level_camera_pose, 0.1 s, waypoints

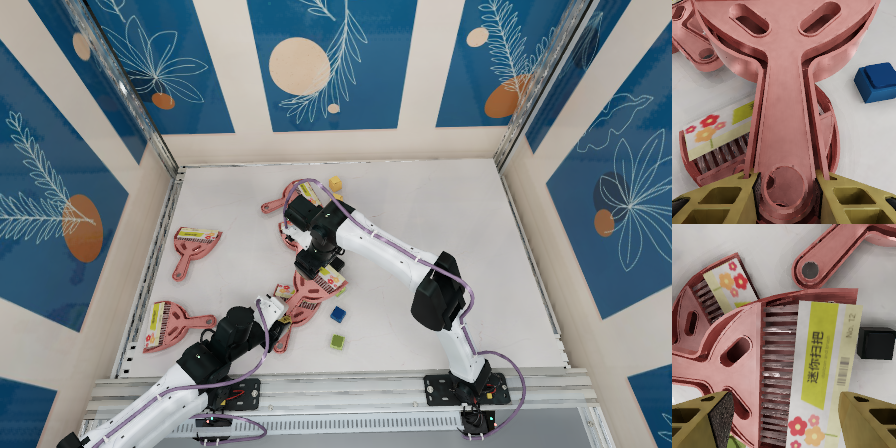R -64 832 418, -21 98 7, 63 8 78, 53. L -148 906 311, 56 56 62, 74 1 -67, 23. Camera 974, -1 84 55, 100 1 0
R484708354479598507563508578053 L463726328556556562574501433023

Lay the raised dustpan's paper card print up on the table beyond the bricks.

R488704356485598514569500573054 L463726328556554562574501433000
